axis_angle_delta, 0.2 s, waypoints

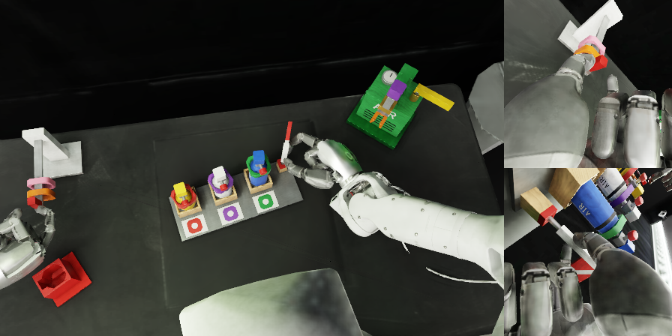R 508 -113 82, 32 84 -44, -93 37 3, 9, tips -46 -86 194, -45 -101 194, -27 -76 100, -7 -79 93, 14 -82 84. L 456 407 168, 96 -5 -27, -4 -100 4, 31, tips -47 75 196, -45 114 196, -26 77 98, -6 78 94, 16 80 88. Camera 170 25 1028, 32 -6 -94, -18 -98 0

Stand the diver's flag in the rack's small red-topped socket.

right position: 0.0 0.0 -0.2; rotation: 0.96 -0.21 0.18 0.2; gripper: 0.0; thumb: 0.0 0.0 0.0; index: 0.0 0.0 0.0; little: 0.0 0.0 0.0
left gripper: 3.3; thumb: 0.0 0.0 0.0; index: 0.0 0.0 0.0; middle: 0.0 0.0 0.0; little: 0.0 0.0 0.0
